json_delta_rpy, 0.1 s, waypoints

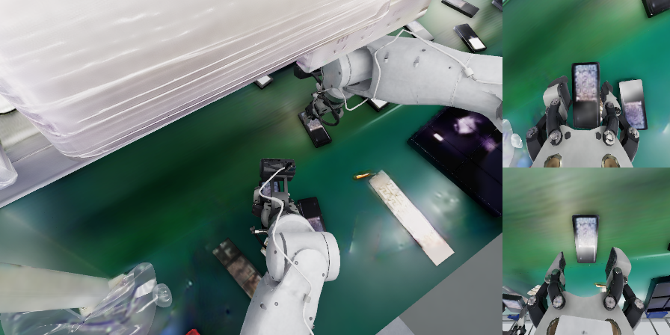R 583 -280 61, 17 -2 -99, -18 -98 -1, 79. L 449 -28 88, 62 -23 -75, -49 -86 -13, 55. Camera 294 127 753, 34 -22 -92, -53 -85 0

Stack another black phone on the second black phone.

{"right": {"position": {"x": 0.0, "y": -0.1, "z": 0.9}, "rotation": {"roll": 0.0, "pitch": 0.0, "yaw": -0.1}, "grip": 0.65}, "left": {"position": {"x": -30.6, "y": -30.8, "z": -0.9}, "rotation": {"roll": -0.2, "pitch": 0.4, "yaw": -2.1}, "grip": 0.12}}
